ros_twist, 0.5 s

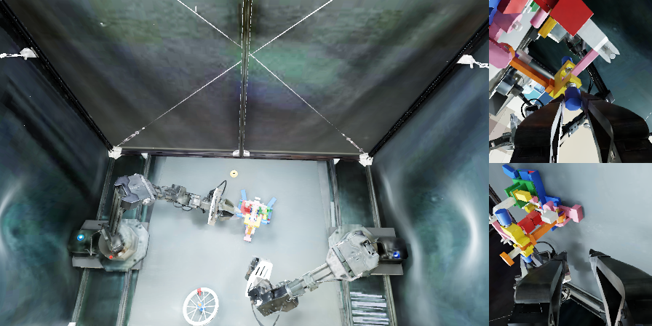R -60 -54 121, 69 8 -72, -70 35 -62, 21. L 113 8 122, -23 -97 -2, 67 -17 72, 17. Camera -202 5 1269, 43 -2 -90, 2 -100 3

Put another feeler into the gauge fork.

right_twist: {linear: {x: 0.000, y: 0.000, z: 0.000}, angular: {x: 0.00, y: 0.00, z: 0.00}}
right_gripper: {position: 0.022}
left_twist: {linear: {x: -0.004, y: -0.008, z: 0.003}, angular: {x: 0.02, y: -0.03, z: 0.00}}
left_gripper: {position: 0.000}
